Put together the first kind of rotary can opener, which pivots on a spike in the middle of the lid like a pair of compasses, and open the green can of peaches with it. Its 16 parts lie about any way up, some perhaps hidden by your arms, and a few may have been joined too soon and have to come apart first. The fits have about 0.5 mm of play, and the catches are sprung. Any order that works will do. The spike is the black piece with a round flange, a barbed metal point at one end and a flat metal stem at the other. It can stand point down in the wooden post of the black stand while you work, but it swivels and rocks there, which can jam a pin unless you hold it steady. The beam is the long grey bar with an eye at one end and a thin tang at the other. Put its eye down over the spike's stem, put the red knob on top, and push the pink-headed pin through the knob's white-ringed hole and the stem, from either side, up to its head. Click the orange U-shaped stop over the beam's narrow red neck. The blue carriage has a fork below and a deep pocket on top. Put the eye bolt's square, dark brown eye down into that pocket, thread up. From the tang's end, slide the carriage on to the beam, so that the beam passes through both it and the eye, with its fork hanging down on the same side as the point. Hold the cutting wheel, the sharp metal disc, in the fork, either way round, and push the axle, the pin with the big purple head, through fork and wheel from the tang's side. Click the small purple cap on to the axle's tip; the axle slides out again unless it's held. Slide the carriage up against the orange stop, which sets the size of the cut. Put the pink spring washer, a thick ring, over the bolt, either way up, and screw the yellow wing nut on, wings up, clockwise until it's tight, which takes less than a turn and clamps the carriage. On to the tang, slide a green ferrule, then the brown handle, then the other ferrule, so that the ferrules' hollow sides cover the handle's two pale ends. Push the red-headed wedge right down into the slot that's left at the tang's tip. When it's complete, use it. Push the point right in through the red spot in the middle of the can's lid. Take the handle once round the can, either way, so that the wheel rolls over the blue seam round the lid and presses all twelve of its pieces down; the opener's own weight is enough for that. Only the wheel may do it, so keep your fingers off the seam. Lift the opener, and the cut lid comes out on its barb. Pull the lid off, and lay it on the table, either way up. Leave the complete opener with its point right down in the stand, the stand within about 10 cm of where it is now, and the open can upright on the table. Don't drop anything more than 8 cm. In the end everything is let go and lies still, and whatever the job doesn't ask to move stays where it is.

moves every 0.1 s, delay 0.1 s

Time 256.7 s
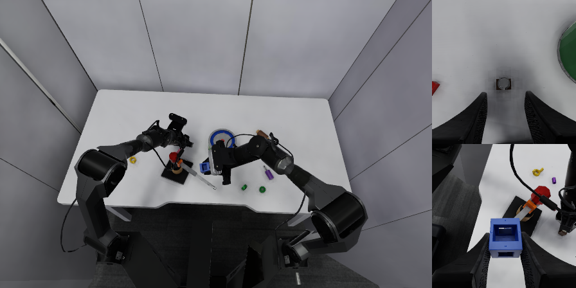C560 R494682329432573507492483598028 L474720380521587544589501455037

R498497496
R498497496
R499497496
R499497496
R499498496
R499498496
R499498496
R499498496
R499498497
R500498497
R500498497
R500498497
R500498497
R500498497
R500499497
R500499497
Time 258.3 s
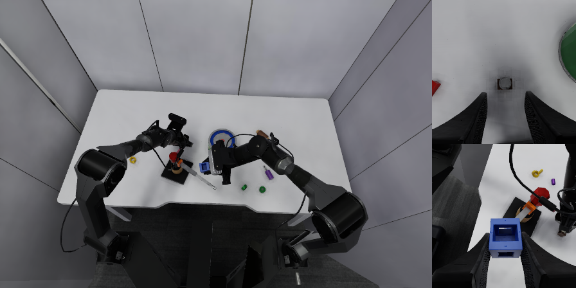C560 R494681328431572507493483598029 L474720380521587544589501455037

R500500497
R500500497
R500500498
R500500497
R500500497 L501505503
R500501497 L502510506
R500501498 L502510505
R500501498 L502513506
R500501497 L503512507
R500501497 L503512508
R500501497 L503509506
